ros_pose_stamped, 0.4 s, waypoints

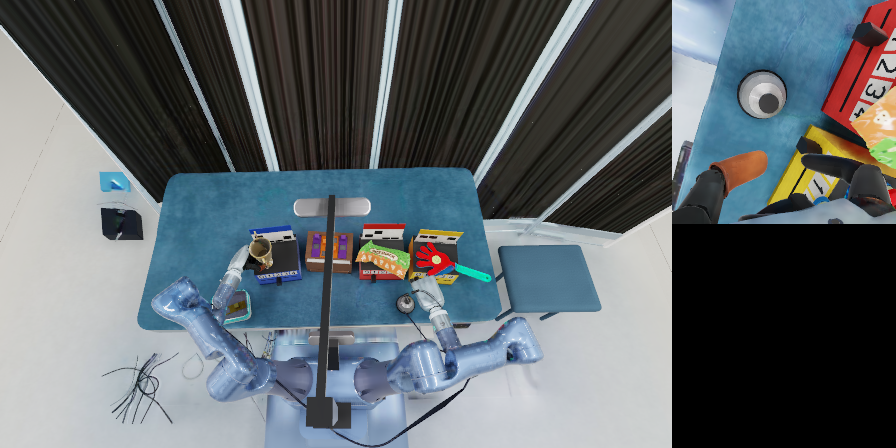R 285 -292 143, 24 10 -97, 89 36 26, 26, tips 3 101 110, -8 124 134, -13 79 74, -29 84 66, -47 88 59. L 420 248 136, 10 -91 -41, 98 15 -9, 26, tips -2 102 112, 15 128 134, 23 76 91, 36 81 75, 55 88 71. Camera -86 -26 1383, 46 1 -89, -1 -100 -2
right_pose: {position: {x: 0.2845, y: -0.2917, z: 0.1429}, orientation: {x: 0.554, y: 0.822, z: 0.108, w: 0.073}}
right_gripper: {position: 0.0257}
right_thumb: {thumb_x: 0.0030, thumb_y: 0.1014, thumb_z: 0.1103}
right_index: {index_x: -0.0083, index_y: 0.1244, index_z: 0.1343}
right_middle: {middle_x: -0.0129, middle_y: 0.0785, middle_z: 0.0739}
right_ring: {ring_x: -0.0289, ring_y: 0.0843, ring_z: 0.0657}
right_little: {little_x: -0.0465, little_y: 0.0877, little_z: 0.0588}
left_pose: {position: {x: 0.4204, y: 0.2475, z: 0.1360}, orientation: {x: 0.526, y: 0.653, z: -0.383, w: 0.388}}
left_gripper: {position: 0.0258}
left_thumb: {thumb_x: -0.0020, thumb_y: 0.1018, thumb_z: 0.1124}
left_index: {index_x: 0.0145, index_y: 0.1278, index_z: 0.1342}
left_middle: {middle_x: 0.0228, middle_y: 0.0759, middle_z: 0.0914}
left_ring: {ring_x: 0.0364, ring_y: 0.0814, ring_z: 0.0754}
left_little: {little_x: 0.0548, little_y: 0.0876, little_z: 0.0715}

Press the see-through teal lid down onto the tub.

right_pose: {position: {x: 0.2846, y: -0.2918, z: 0.1428}, orientation: {x: 0.554, y: 0.822, z: 0.108, w: 0.073}}
right_gripper: {position: 0.0300}
right_thumb: {thumb_x: 0.0030, thumb_y: 0.1015, thumb_z: 0.1101}
right_index: {index_x: -0.0083, index_y: 0.1242, index_z: 0.1343}
left_pose: {position: {x: 0.4181, y: 0.2632, z: 0.1363}, orientation: {x: 0.527, y: 0.654, z: -0.382, w: 0.386}}
left_gripper: {position: 0.0333}
left_thumb: {thumb_x: -0.0021, thumb_y: 0.1019, thumb_z: 0.1121}
left_index: {index_x: 0.0145, index_y: 0.1272, index_z: 0.1341}
